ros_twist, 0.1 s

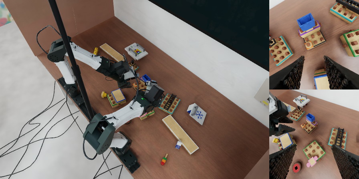R 289 -143 173, 54 52 -67, 62 -78 -10, 91. L 301 44 102, 55 -18 -81, -48 -87 -13, 52. Camera -168 -549 1070, 38 44 -81, 76 -65 0

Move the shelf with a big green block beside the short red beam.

right_twist: {linear: {x: 0.000, y: 0.000, z: 0.000}, angular: {x: 0.02, y: -0.02, z: 0.00}}
right_gripper: {position: 0.091}
left_twist: {linear: {x: -0.052, y: -0.005, z: 0.007}, angular: {x: 0.29, y: 0.17, z: -0.63}}
left_gripper: {position: 0.058}
